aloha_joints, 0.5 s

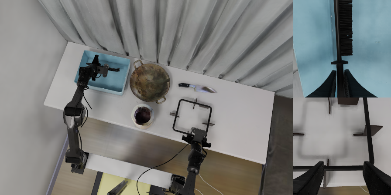R joints -11 73 -30 10 17 -19, 289 -339 126, 59 -6 -81, -5 -100 4, 57. L joints 6 135 -112 -6 42 98, 581 347 93, 54 1 -84, -84 0 -54, 11. Camera 77 -96 1484, 26 7 -96, 24 -97 0
[0.106, 2.352, -1.953, -0.109, 0.726, 1.717, 0.11, -0.188, 1.279, -0.527, 0.181, 0.299, -0.324, 0.56]

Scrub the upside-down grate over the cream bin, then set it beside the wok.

[0.104, 2.421, -1.953, -0.110, 0.689, 1.726, 0.06, -0.347, 1.555, -0.786, 0.372, 0.411, -0.643, 0.76]
